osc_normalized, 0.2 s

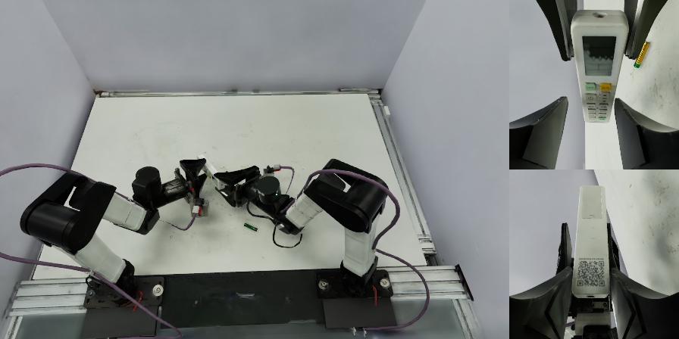R 281 53 106, 69 70 -20, -32 4 -95, 36. L 325 106 102, 51 -84 -19, -31 3 -95, 54. Camera -185 -26 867, 55 -2 -83, -4 -100 1

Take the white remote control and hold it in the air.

[0.000, 0.001, 0.003, 0.000, 0.000, 0.000, 1.00, -0.048, 0.129, 0.034, 0.047, -0.082, 0.091, -0.23]
